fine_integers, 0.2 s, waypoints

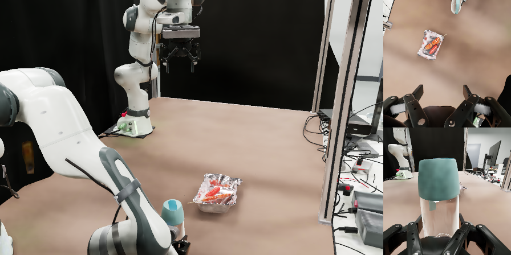R 535 -348 87, 1 96 -28, 100 -2 -2, 72. L 416 60 477, 0 0 -100, -90 -43 0, 88. Camera 831 -1093 759, -28 88 -38, 95 31 0
53456,-34800,8716,-14405,-13868,-10544,7177,41627,5991,47730,26572,-16721,-12,8782

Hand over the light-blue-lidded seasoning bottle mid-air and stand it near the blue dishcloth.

54433,-34844,8019,-14203,-13828,-10839,3181,41526,5963,47732,26580,-16735,-30,8800
